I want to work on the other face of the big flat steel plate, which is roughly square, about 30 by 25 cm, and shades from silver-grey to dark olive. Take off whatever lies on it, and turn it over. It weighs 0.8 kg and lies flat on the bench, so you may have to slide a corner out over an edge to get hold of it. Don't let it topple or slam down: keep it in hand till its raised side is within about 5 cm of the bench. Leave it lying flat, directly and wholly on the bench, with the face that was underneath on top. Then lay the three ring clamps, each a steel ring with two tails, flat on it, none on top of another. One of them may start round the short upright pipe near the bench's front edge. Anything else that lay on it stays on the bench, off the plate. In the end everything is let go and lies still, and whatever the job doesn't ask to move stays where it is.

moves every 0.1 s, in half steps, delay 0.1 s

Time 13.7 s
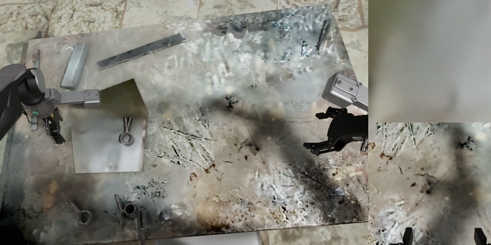C568 R558654305452583527548500588071e622630221 L384703326483598495525500403068e387602255

hold
hold
hold
hold
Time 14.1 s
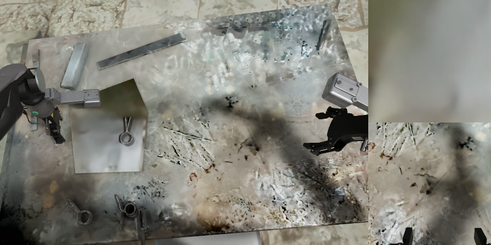C568 R558655305452584527548500588071e623629221 L384703326483598496525500403068e387602256

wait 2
L500504500
L500508500
L500512500
L500514500
L500512500
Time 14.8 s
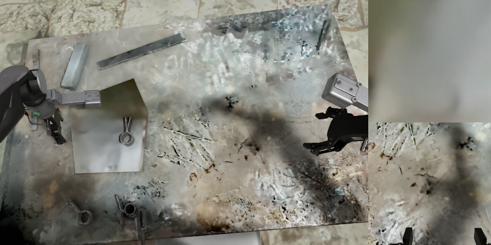C568 R558655305452584527548500588071e623629221 L384705326483598495525500403068e388603256

L502508500
L510504503e507490509
L518502506e509486513
L528500507
